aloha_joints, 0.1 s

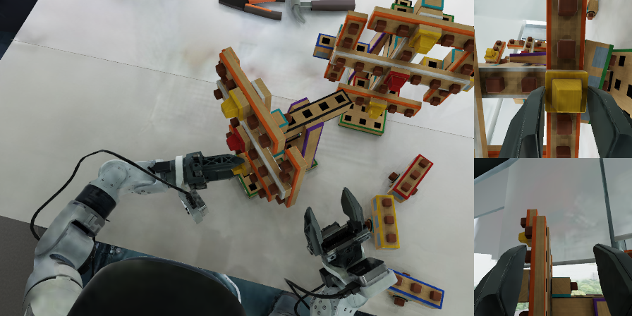R joints 2 -10 3 -5 51 -41 55, 239 -127 220, 50 45 74, 67 -74 0, 55. L joints -38 38 -29 28 58 -56 21, 312 19 94, 35 -94 4, -4 -5 -100, 31. Camera 90 -33 687, 37 9 -92, 24 -97 0
[-0.659, 0.668, -0.502, 0.489, 1.009, -0.980, 0.370, 0.37, 0.030, -0.182, 0.054, -0.096, 0.896, -0.723, 0.961, 0.67]

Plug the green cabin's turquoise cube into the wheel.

[-0.680, 0.689, -0.500, 0.497, 1.051, -0.973, 0.386, 0.00, 0.030, -0.182, 0.054, -0.096, 0.896, -0.723, 0.961, 0.68]
